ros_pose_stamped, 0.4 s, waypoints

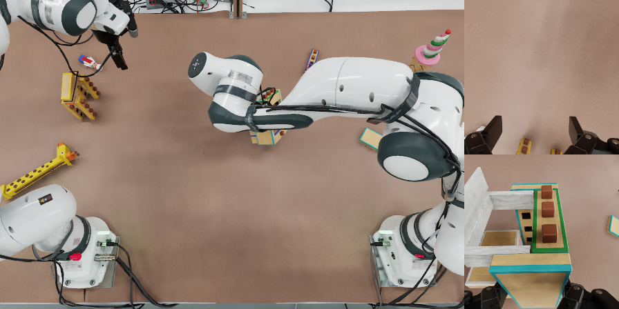R 376 -67 149, 2 -52 -85, -22 -84 50, 65. L 581 416 204, 0 0 -100, -94 -34 0, 82. Camera -89 23 1038, 35 1 -94, 0 -100 -1
right_pose: {position: {x: 0.3765, y: -0.0670, z: 0.1488}, orientation: {x: 0.957, y: -0.101, z: 0.041, w: 0.267}}
right_gripper: {position: 0.0646}
left_pose: {position: {x: 0.5810, y: 0.4158, z: 0.2039}, orientation: {x: 0.818, y: -0.576, z: -0.002, w: 0.000}}
left_gripper: {position: 0.0822}

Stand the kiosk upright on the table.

right_pose: {position: {x: 0.3758, y: -0.0565, z: 0.1597}, orientation: {x: 0.937, y: -0.120, z: 0.240, w: 0.222}}
right_gripper: {position: 0.0236}
left_pose: {position: {x: 0.5811, y: 0.4157, z: 0.2040}, orientation: {x: 0.817, y: -0.576, z: -0.002, w: 0.001}}
left_gripper: {position: 0.0820}
